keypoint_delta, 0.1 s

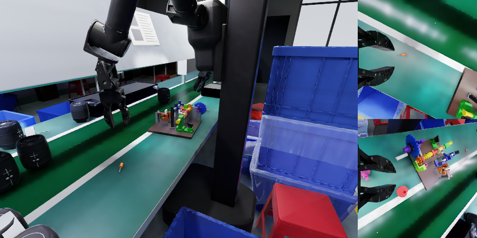R 144 341 1427, -44 82 -37, -63 0 78, 30. L -251 314 700, 5 99 10, 100 -5 2, 43. Camera 533, 0 38 92, 100 0 0

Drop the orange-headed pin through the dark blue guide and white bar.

R500500500503500496497500503 L490559489505501487496501486
